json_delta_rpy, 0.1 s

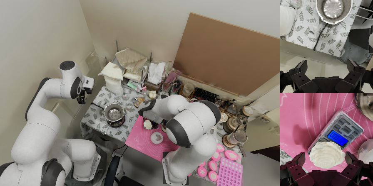R 256 -111 32, -23 27 -93, -77 -64 1, 85. L 333 311 298, -1 1 -100, -100 2 1, 85. Camera -113 -44 1244, 46 1 -89, 5 -100 2

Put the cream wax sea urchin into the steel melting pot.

{"right": {"position": {"x": -0.2, "y": -0.4, "z": 11.6}}, "left": {"position": {"x": -2.3, "y": -11.3, "z": -3.5}, "rotation": {"roll": 0.0, "pitch": 0.0, "yaw": 1.0}}}
